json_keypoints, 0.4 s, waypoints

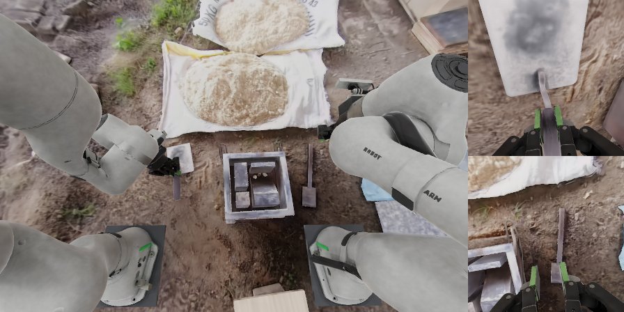R 330 -297 282, 20 0 -98, 0 -100 0, 31. L 277 237 65, -14 -34 -93, 23 -92 30, 20. Camera 70 3 806, 36 -1 -93, -1 -100 0
{"right": {"points": [306.4, -297.0, 399.3, 330.3, -270.8, 281.8, 330.4, -322.3, 281.6]}, "left": {"points": [293.0, 277.3, 176.4, 281.2, 218.4, 70.6, 271.9, 255.4, 58.6]}}

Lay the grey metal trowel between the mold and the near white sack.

{"right": {"points": [307.4, -299.8, 400.3, 331.1, -273.8, 282.6, 331.2, -325.9, 282.6]}, "left": {"points": [313.9, 274.3, 240.9, 299.6, 224.4, 132.2, 294.9, 242.9, 126.2]}}
